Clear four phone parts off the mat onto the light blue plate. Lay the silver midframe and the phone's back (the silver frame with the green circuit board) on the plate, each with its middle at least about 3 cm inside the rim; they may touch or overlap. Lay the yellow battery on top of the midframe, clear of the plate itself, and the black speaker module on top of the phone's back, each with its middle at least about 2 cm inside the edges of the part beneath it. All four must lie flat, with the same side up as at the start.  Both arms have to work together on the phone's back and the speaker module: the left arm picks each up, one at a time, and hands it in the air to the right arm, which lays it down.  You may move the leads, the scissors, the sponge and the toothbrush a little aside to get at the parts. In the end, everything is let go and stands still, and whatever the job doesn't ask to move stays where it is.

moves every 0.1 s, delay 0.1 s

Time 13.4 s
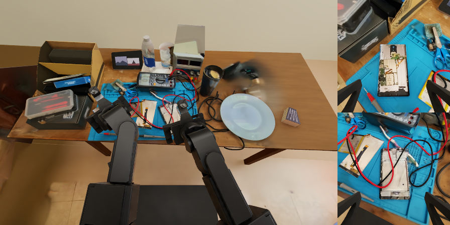C560 R512629314475571566594500535099e562609215 L443629325452571552574501568099e460610227

hold
hold
L497503503
L493506506
L485512512e478499513
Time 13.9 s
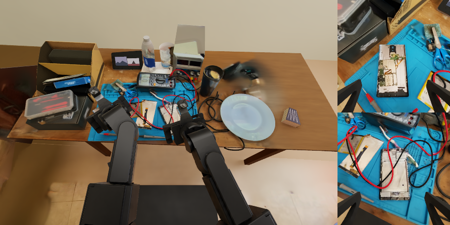C560 R512629313475571566594500535099e564609215 L442630326453571553574498568099e457609229

Re510500505 L479518518500498500500e473498519
R502515502e515500507 L479515517499499503500
R503529504501497499500 L489515511
R504539505 L496514504
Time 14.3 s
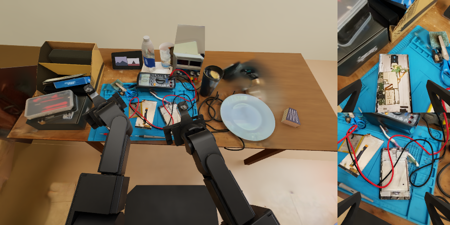C560 R513633314474569567593500536099e566609215 L436633331452570553573498568099e452609233

R504541502498499499500 L496512500
R502537502 L498520500e493499503
R504533502 L498530500e493499503
R504523503 L498535499497501502500
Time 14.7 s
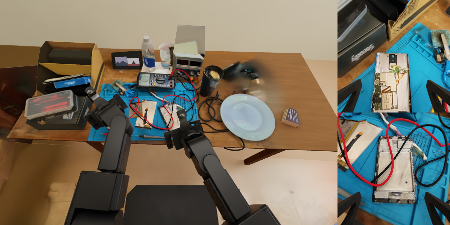C560 R512645313473570566593500538099e568609216 L435639332451569553573498569099e451609234

R504516503 L500535498497500500500
R503508504 L502527498497500499500
R503505504e506500508 L501520498497499499500
R503505503e506500507 L504511500
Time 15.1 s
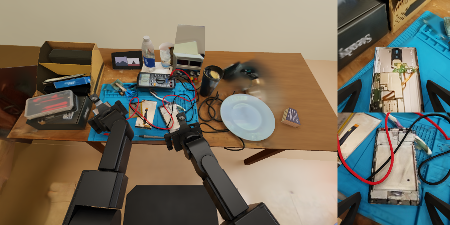C560 R513648314473570566593501537099e568609217 L433648332450569552573500569099e450609234

R502504503 L505508500e499500504
R501503502 L506506500e499500503
R500503502 L506505501
R500503502 L503505499
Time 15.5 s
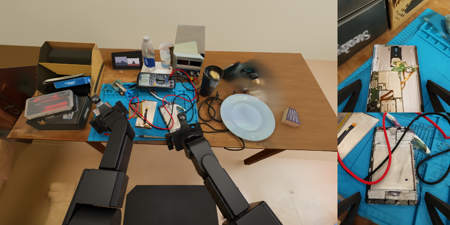C560 R513648314474570566593500537099e569609218 L434648332451570552572499569099e450609234

R501503501 L502505500
R501503500 L502505499
R501503499 L502505499
R501503499 L502505499
R501503499499500500471 L502505499499500500467
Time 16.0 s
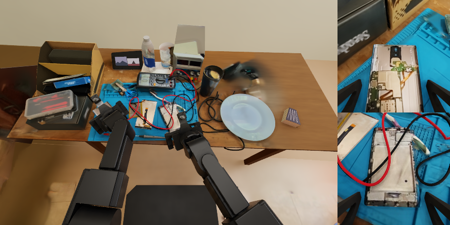C560 R513648314474570566593500537099e569609218 L434648332451570552572499569099e450609234

R501503499499500500471 L502505500499501500467
R501503499499500500482 L503505499498501499480
R500502498500500500488 L502505499498500499489
R500502498500500500488 L501505498499500500489
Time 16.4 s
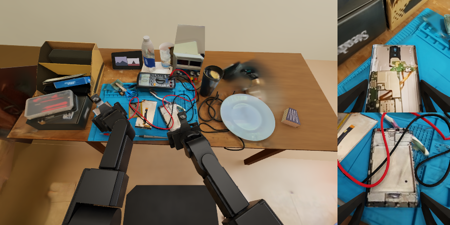C560 R514648315474570567593500536082e569609218 L434648332451570552572499569078e450609235

R500503498499500500488 L501505498499500500489
R500503497 L501504498
R500503498 L501504498
R501499495498500499490 L502494499499501500490
R502496492497500499490 L502484501499503500490
